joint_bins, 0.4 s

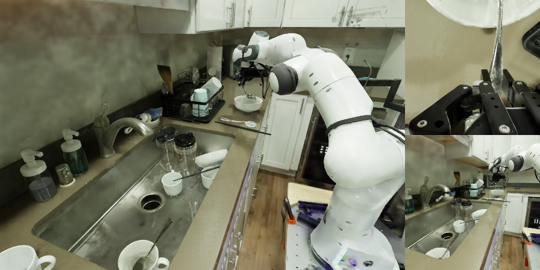R joints -47 51 -21 -55 23 135 -11, 476 -767 137, 30 -44 -85, 83 56 1, 19. Camera 232 539 479, 32 -82 -47, -93 -36 0

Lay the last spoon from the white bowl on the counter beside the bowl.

127 129 128 129 128 127 128 0
